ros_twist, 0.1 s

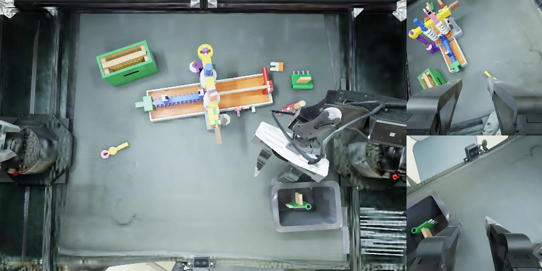R -54 -143 169, -55 28 -79, 53 85 -7, 32. L 11 308 320, 0 -68 -73, -92 28 -27, 32. Camera -5 -7 717, 7 1 -100, 1 -100 0

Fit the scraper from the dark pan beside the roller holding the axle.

right_twist: {linear: {x: -0.061, y: -0.050, z: -0.012}, angular: {x: -0.11, y: -0.13, z: 0.29}}
right_gripper: {position: 0.028}
left_twist: {linear: {x: 0.000, y: 0.000, z: 0.000}, angular: {x: 0.00, y: 0.00, z: 0.00}}
left_gripper: {position: 0.032}
